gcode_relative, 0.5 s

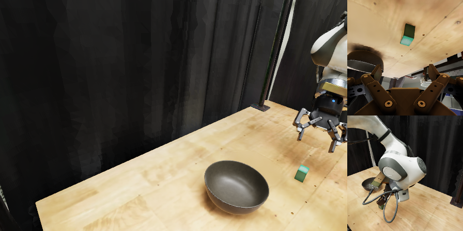R 439 -93 115, -25 65 -72, -87 -48 -13, 87. Camera 267 573 484, 71 -52 -47, -57 -82 5

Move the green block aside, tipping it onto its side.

G91 G1 X-0.2 Y-15.2 Z-31.6 A3.5 B6.3 C-8.0 S87.4
